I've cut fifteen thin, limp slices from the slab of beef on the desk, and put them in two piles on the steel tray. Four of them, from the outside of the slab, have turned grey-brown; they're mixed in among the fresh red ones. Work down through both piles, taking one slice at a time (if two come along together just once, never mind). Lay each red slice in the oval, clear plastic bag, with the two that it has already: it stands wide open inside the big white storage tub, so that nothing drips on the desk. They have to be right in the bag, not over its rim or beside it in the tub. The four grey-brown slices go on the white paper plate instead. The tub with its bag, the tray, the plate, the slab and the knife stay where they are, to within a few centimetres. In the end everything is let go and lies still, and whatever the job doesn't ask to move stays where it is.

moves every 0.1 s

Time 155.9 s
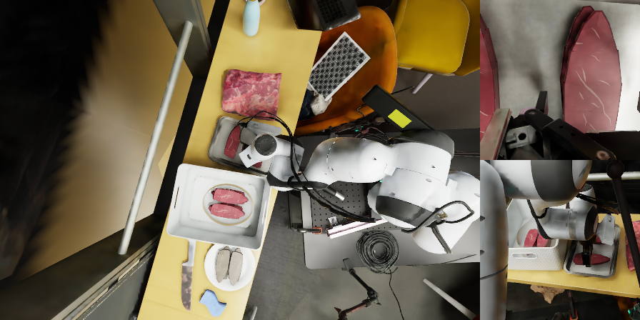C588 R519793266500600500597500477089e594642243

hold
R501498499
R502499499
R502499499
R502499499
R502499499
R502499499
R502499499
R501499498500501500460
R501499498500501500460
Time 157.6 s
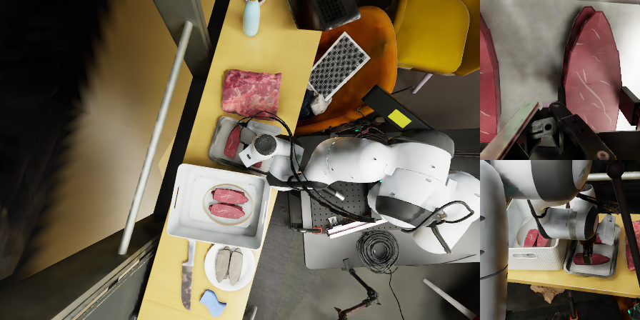C588 R519792266500600500597500476056e594641243

R501488499
R501473500500506500490
R501459501500511500490
R502440501500520499490
R503426500500526498490
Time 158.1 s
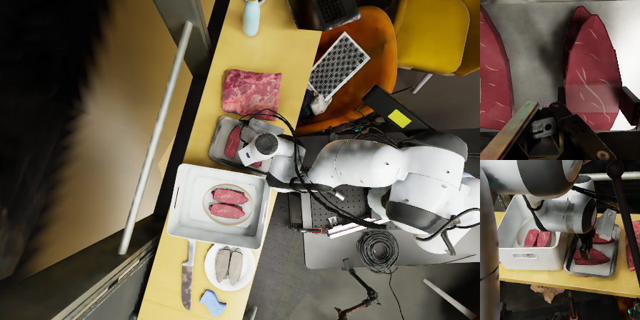C588 R517783266498600499594501465056e598636240

R504417499500533498490
R504413498501537499490
R504414495501539499490
R504417493500540499490
R500430486500539498490
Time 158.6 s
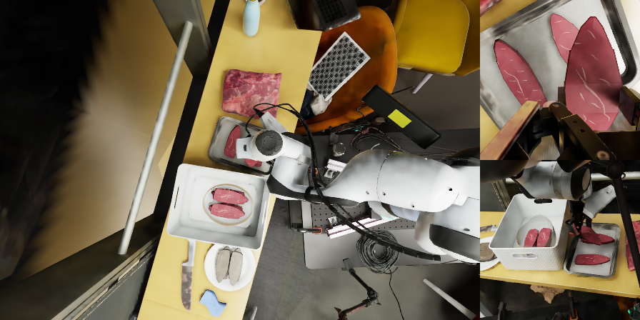C588 R516752264498600500568501427056e612624231

R496441482500537498490
R492462481500531498490
R488479483500526499490
R490491492500517498490
R493498500500510498490
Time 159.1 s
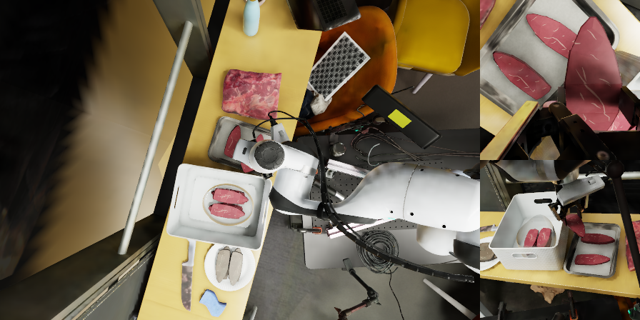C588 R514740256498600500542501409056e618619226

R495499506500506498490
R495498508501503498490
R495498508
R495498507
R494499506
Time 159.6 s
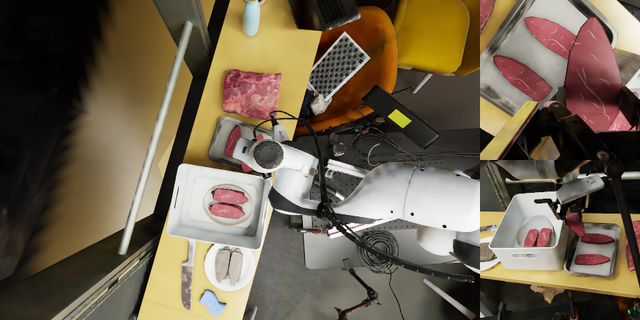C588 R514740257499600500538500407056e618620226

R495501505
R497502504
R499503503
R500502503
hold
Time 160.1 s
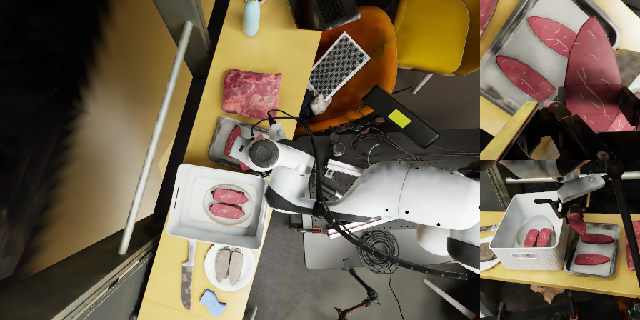C588 R513740258500600500538500407056e616621227

hold
R501498500
R501498500
R501498500
R502498499
R502499499
R502499499
R502499499
R498499492500504501490
R494499485500507501490
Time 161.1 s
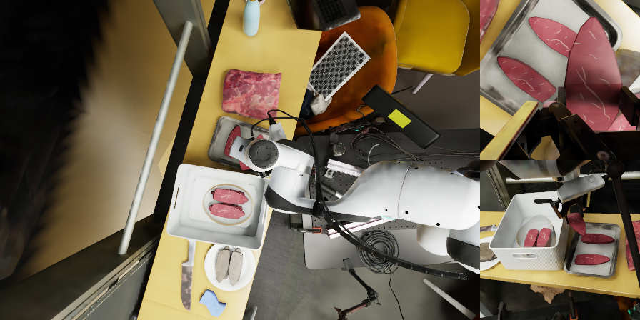C588 R513740258500600501536501407056e615621226

R485499469500512501490
R477500456500515501490
R467503440498519500490
R460507431497521499490
R455515427495523499490
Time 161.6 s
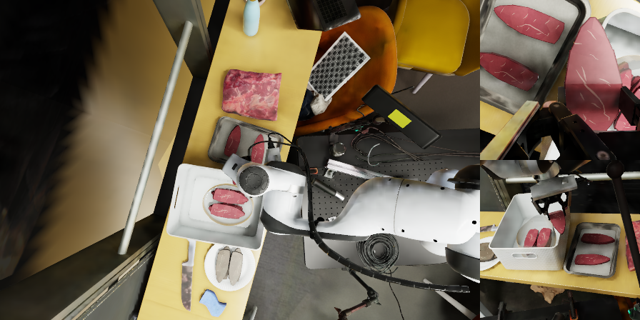C588 R506739242500600500518500402056e613621223

R452522427493524499490
R453534430491524499490
R454543432489523499490
R457557440490519500490
R459568446492516501490
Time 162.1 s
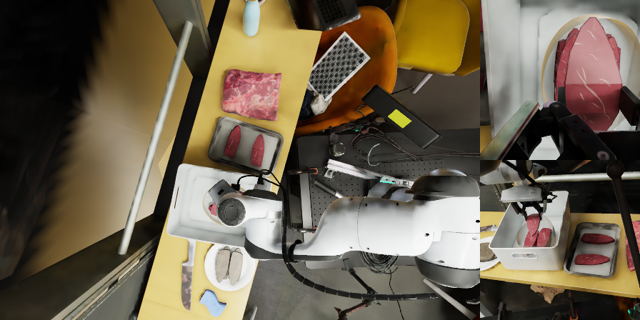C588 R493748217500600494491494401056e601629219

R467572458494511501490
R473572467496507501490
R479563476496504501490
R482553482497503501490
R486540487497502501490
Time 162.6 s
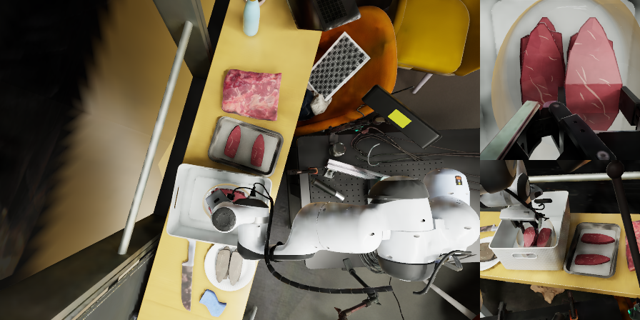C588 R486773205500600491483491402056e587643216

R488530490497502502490
R490521492497502502490
R491516493497502502490
R493511493498502501490
R493508494498501501490
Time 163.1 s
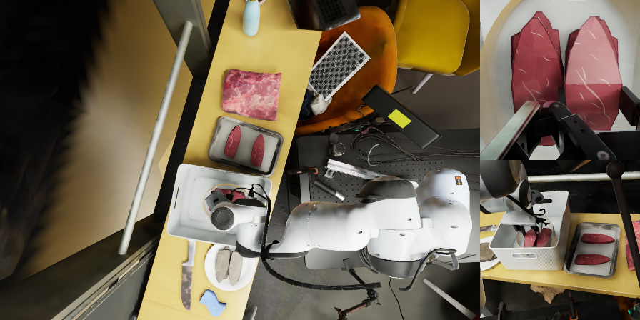C588 R485778204499600491483491402056e584647216

R494507494
R494507495
R495507495
R496508495
R496507496
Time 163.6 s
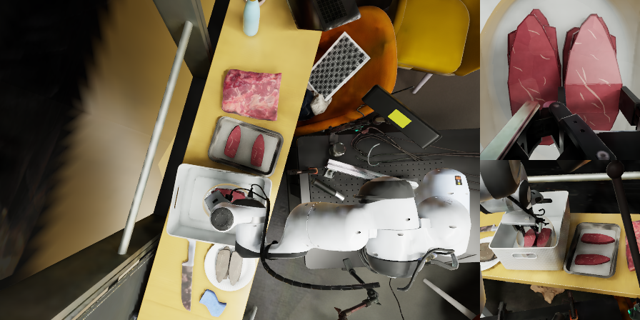C588 R484779203499600490482490402056e584647216

R497506496
R497503497
R498500498
R499499499
R500498500
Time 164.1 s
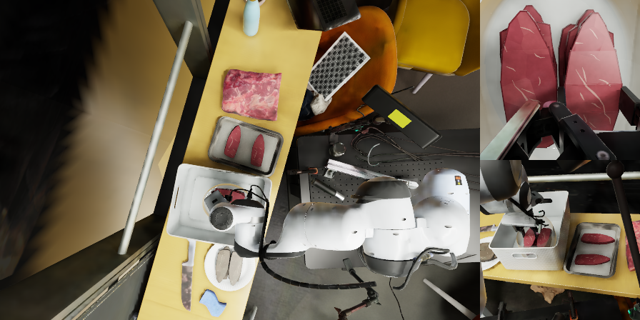C588 R483780203498599489481489402056e583649216

R501498500
R502499501
R502499501
R502499501
R502499501
R502499501
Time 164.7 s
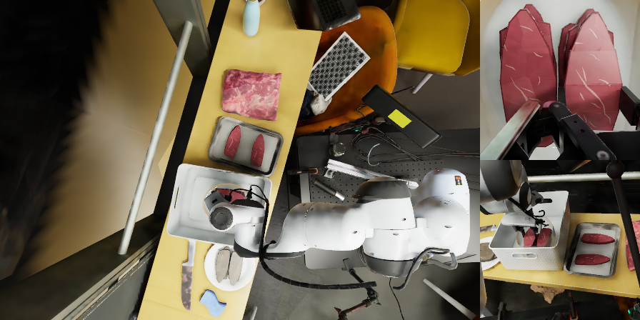C588 R483780202498599489482489402056e583649216

R502499501
R502499501500500500514
R502498501500501500513
R502493502500501500513
R502488503500501500505
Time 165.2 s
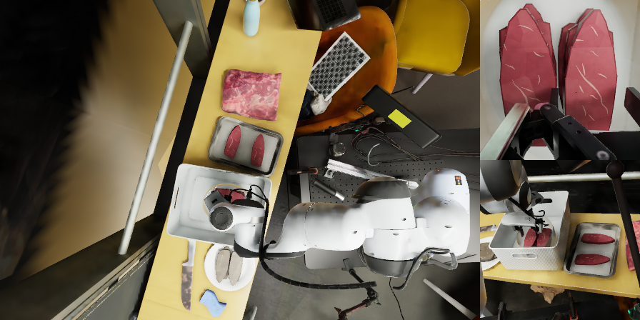C588 R483780202498599489482489402069e583648216

R503472507
R505458511
R509439518500496499500
R513424525500492498500
R516421538501486498521
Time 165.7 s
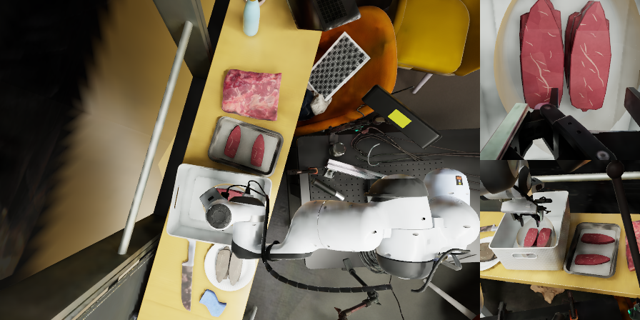C588 R481763208496599489486489402070e588641218

R518424548502482497520
R519442563503477497517
R518458573504473498507
R516477582505469498500
R514488586506467499500
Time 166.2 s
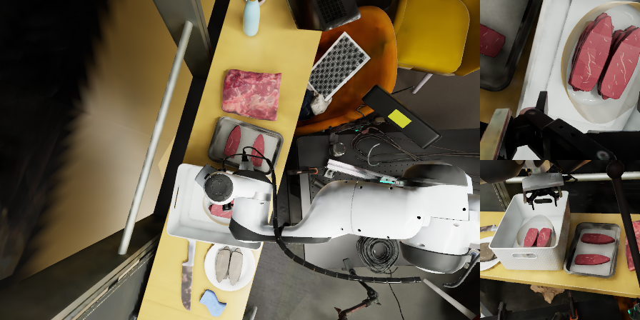C588 R485743229499600490513491401089e597633224

R512497587507464499500
R510502587507463500500
R508514583506462500500
R505526580506462500500
R501547569505462500500
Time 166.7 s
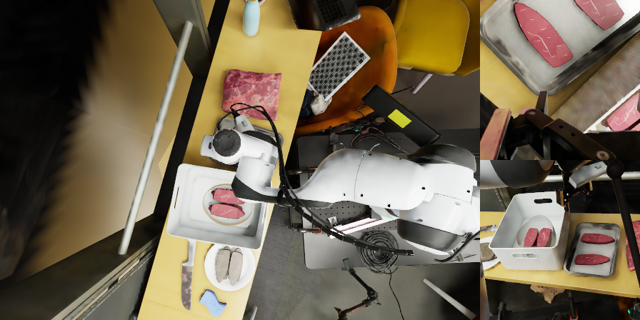C588 R491745264500600497559497419089e598634235

R497565559504463501500
R494580542503465501500
R492589529503466501500
R490584518502469500500
R489577510502472500500
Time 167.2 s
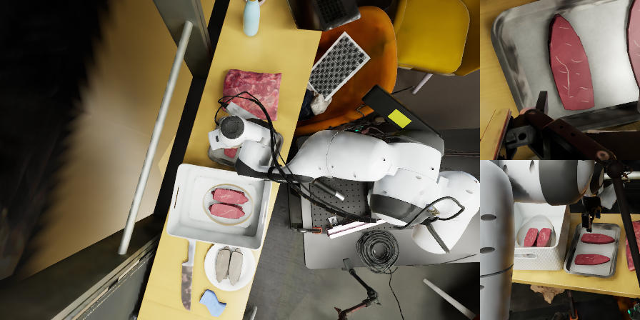C588 R493773276500600498587499451089e591646244

R488562507502477500500
R488552506502482501500
R489538506502488501500
R490529506502493501500
R491520506502497501500
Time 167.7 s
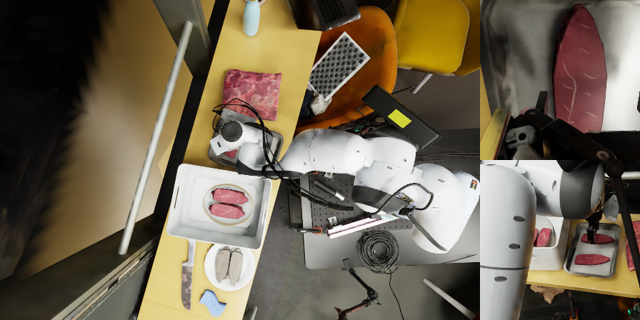C588 R492789276500600499595499468089e586656247

R492514506
R493510506
R494507506
R494506505
R495505505
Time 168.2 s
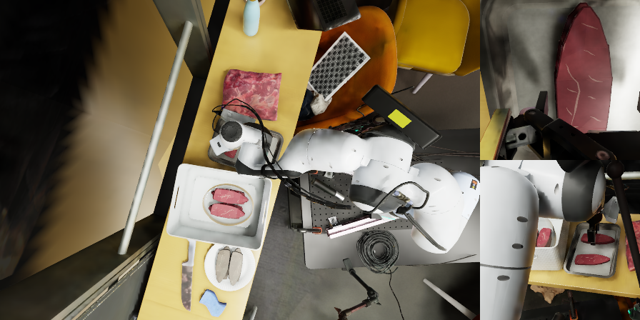C588 R492791276500600499595500468089e585658248

R495505505
R495505504
R496505503
R498503502
hold
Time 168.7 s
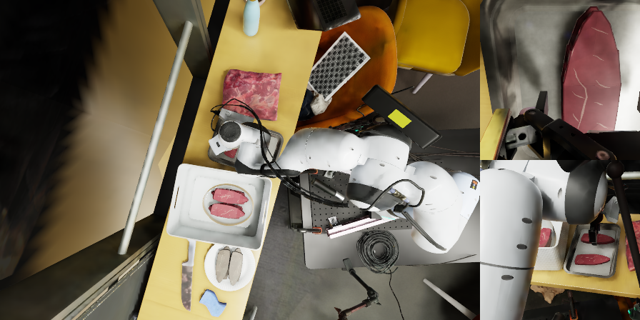C588 R490793278499600500595501470089e584660249

hold
R500498499
R501498499
R501499499
R502499499
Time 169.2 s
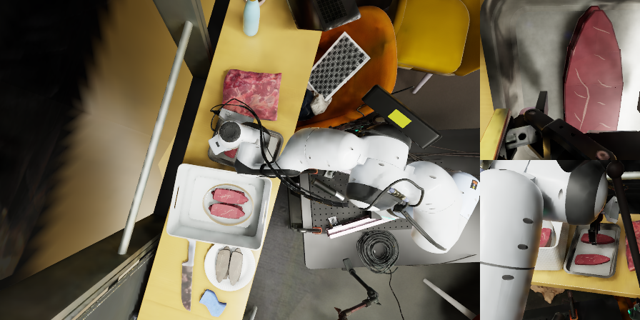C588 R490793278499600500595501468089e584660249

R502499500
R502499500
R502499500
R502499500
R501499499500500499460
R501499499500500499460
R501499499500500499460
R501499500500500499461
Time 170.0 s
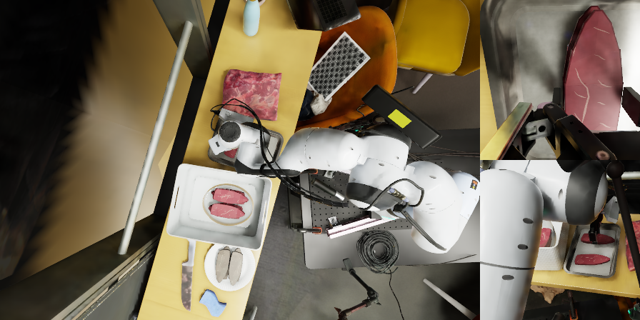C588 R490793278499600500595501468065e584660249

R501499500500500499471
R501499500500500499479
R501499500500500499479
R501499500500500500479
R500493500
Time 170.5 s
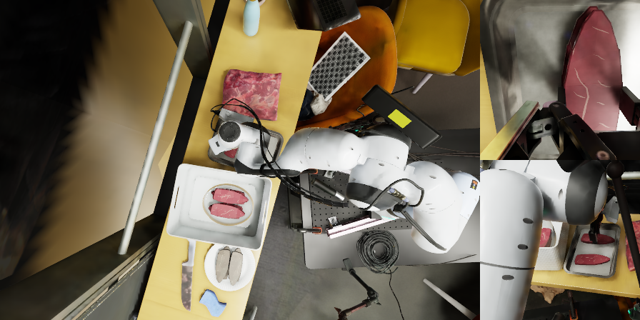C588 R490793278500600500595500468056e585659249

R500486500
R500471499500505500490
R500456499500510500490
R501437496499518500490
R502422493499524500490
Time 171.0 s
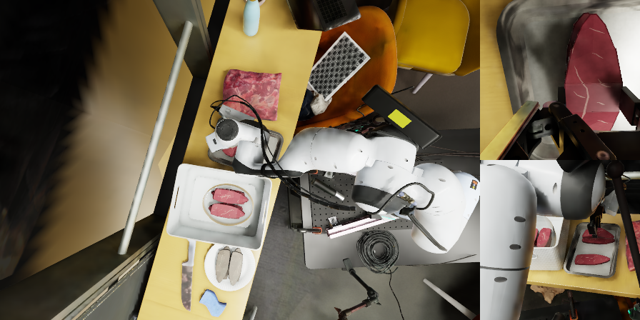C588 R489781279500600501591500458056e587654247

R503414488499530501490
R505412484499533501490
R507415476499536501490
R509420470499537500490
R508438461498536500490
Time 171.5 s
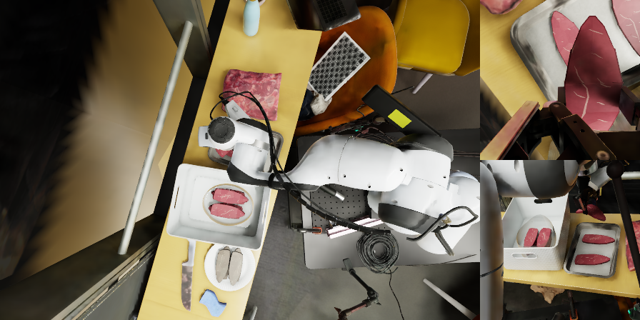C588 R487749273500600502566501425056e594640239

R506454455498534501490
R506475458498528501490
R506490465499523501490
R506499478498515501490
R506502490498509501490
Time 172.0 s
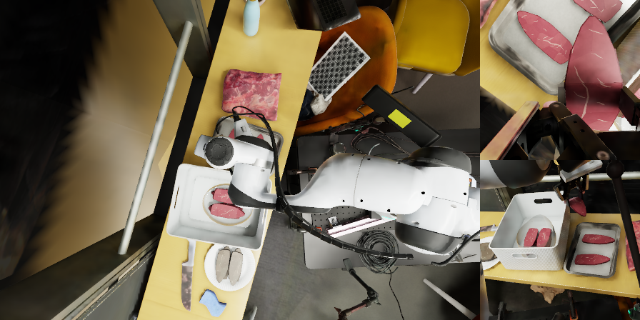C588 R487740260501600502541501409056e598634232

R505502497498505501490
R503500500498503502490
R502499498498502502490
R502499497498501502490
R501499497
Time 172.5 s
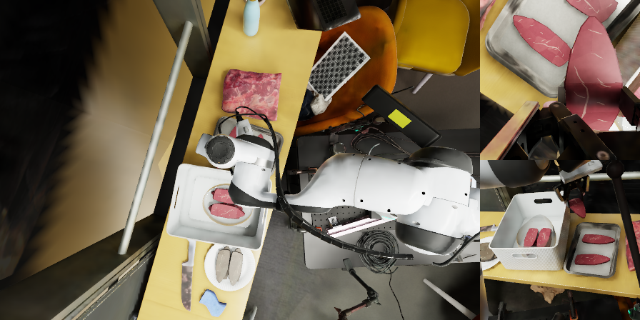C588 R489740260501600501537500407056e598634232

R500499498
hold
hold
hold
hold
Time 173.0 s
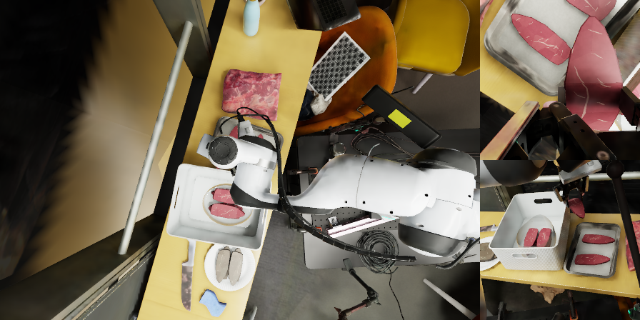C588 R489740260500600500537500407056e599633231

hold
hold
hold
hold
R499501491500505500490
R498501483500509500490
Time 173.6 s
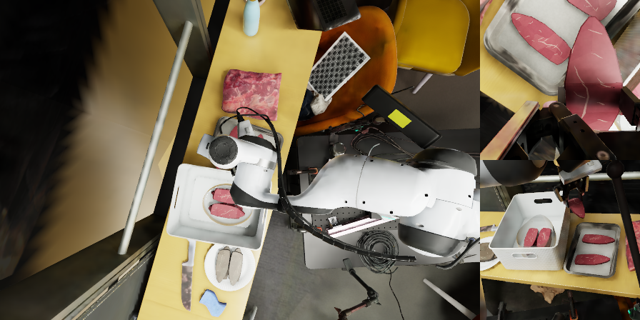C588 R489740260500600500538500407056e599633231

R497501464500517500490
R497502450501522500490
R497504432502527500490
R498506421502530500490
R498515418503530500490
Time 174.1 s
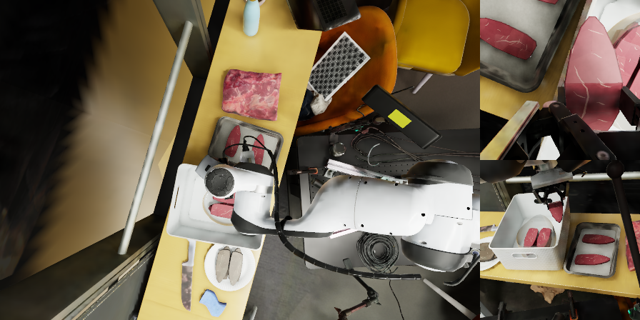C588 R486742237500600500511500401056e598632224

R498524420504530500490
R499543436505526499490
R498561452506522499490
R497572478505515499490
R496576497505509499490
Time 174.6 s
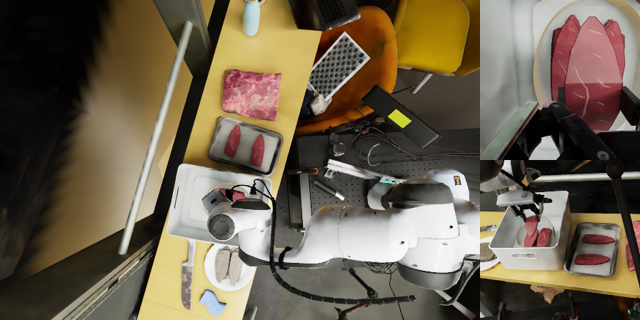C588 R487757212501600502485502401056e593636215

R495568511504506500490
R495557517504504500490
R495542515503503500490
R495530511503502500490
R495520507
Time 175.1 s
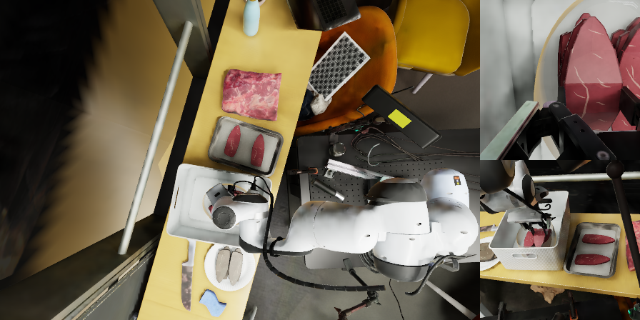C588 R487775216501600503482503402056e586644215

R494513505
R494509505
R494508504
R495507504
R495507504
R495507504
R495507504
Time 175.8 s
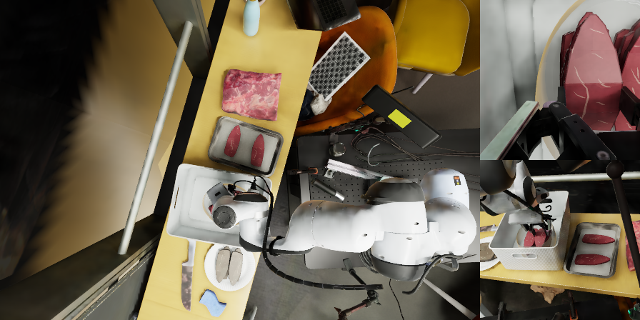C588 R487777217501600504482504402056e586644215

R494507503
R494505501
R495503499
R497501498
R499499498
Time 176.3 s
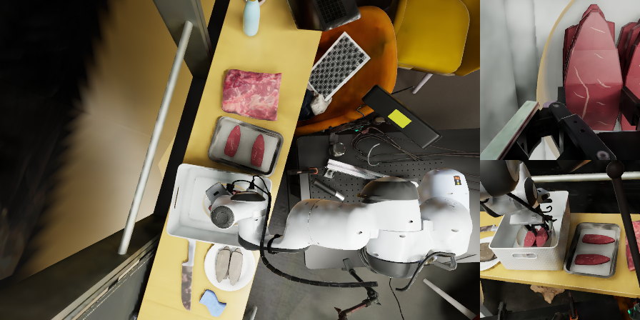C588 R486779218500600505481505402056e584646216

R501498498
R502498499
R503498499
R503499500
R503499500
R503499500
R503499500
R503498500
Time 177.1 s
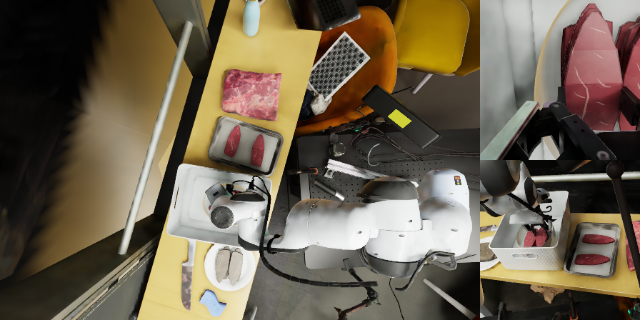C588 R486779218501600505481505402056e584647216

R502498500
R502498500
R502498500
R501498500500500500514
R501498500500500500512
R501492499500500500512
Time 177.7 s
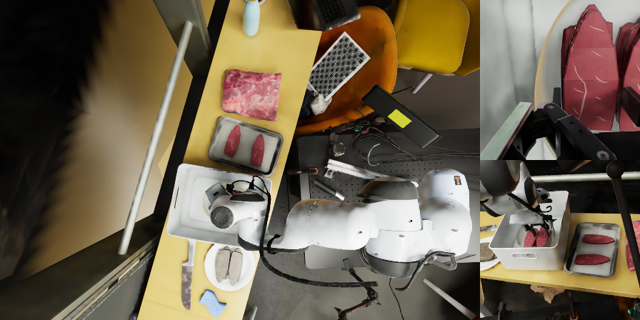C588 R486778218501600505481505402066e584646216

R501487498
R501472496
R501458494
R504438497499496500521
R507422500499493500521
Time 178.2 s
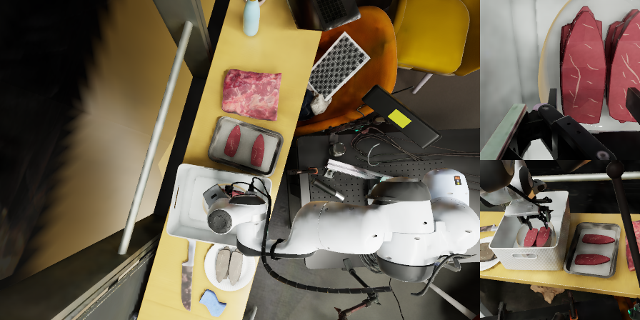C588 R485765217501600505482505402077e589641216

R517419517499486500518
R527423532499480500508
R539443552498475500500
R549461564498471500500
R555480570497468499500
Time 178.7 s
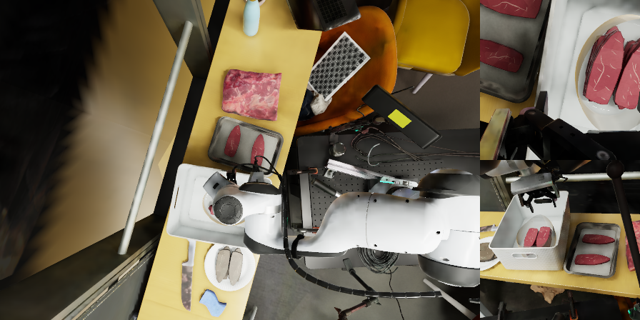C588 R493740233500600506507506400089e604627221

R558491570496465499500
R556501568495463500500
R552507566495462501500
R546524561495462502500
R540539557496461503500
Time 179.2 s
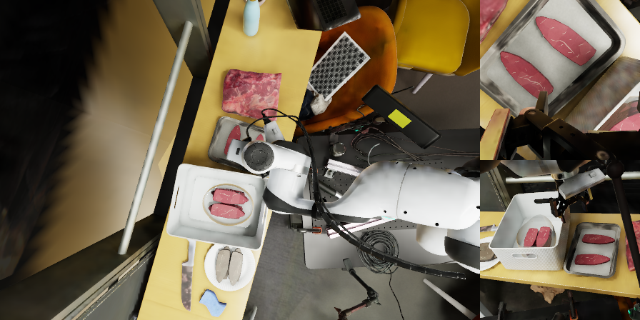C588 R514741261503600503550501414089e614622228

R529560544496462503500
R520575532497463503500
R507588517497465503500
R498597507497466503500
R490592499498469503500
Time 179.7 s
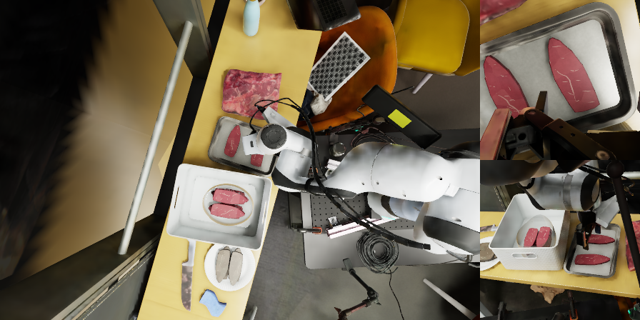C588 R524766271502600501582499443089e608627235

R486585495498472503500
R484570495499477503500
R482558497500481503500
R481543501500487503500
R482534502500492503500
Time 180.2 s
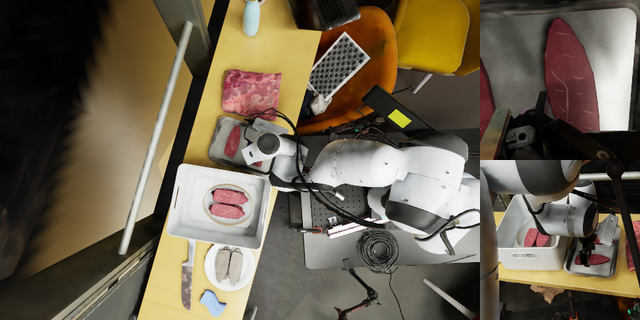C588 R523789267502600499593498464089e597638241

R484524504500495503500
R486518505501497503500
R488513505501498503500
R489510505501498503500
R490509505501498503500
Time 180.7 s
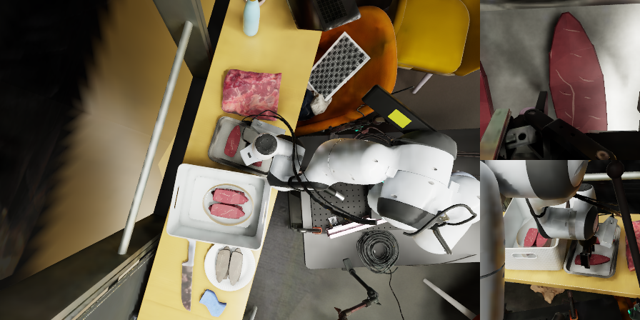C588 R521792266502600499594498466089e594641242

R490508505501498503500
R490508505501498503500
R491508505501498503500
R493508504
R495507503
R497504503
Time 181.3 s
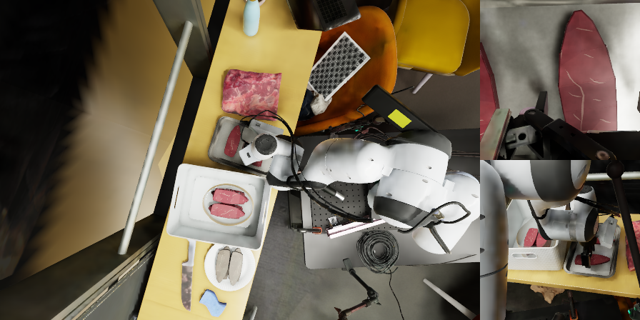C588 R519794267500600500595500468089e593642243

R499501503
R500499502
R501498501
R502498500
R502498499
R502498499
R502498499
R502498499
R502498499
R502498499
